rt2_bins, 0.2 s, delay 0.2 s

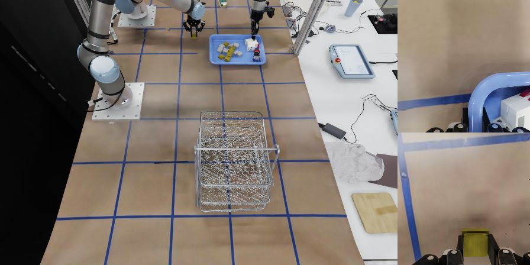R 396 122 41, 0 -4 -100, 100 -7 0, 30. L 775 122 20, -1 -26 -96, -2 -96 26, 16. Camera 430 -1127 988, 0 49 -87, 100 0 -1

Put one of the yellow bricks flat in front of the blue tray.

0 128 128 126 128 128 128 205 128 128 128 128 128 128 254
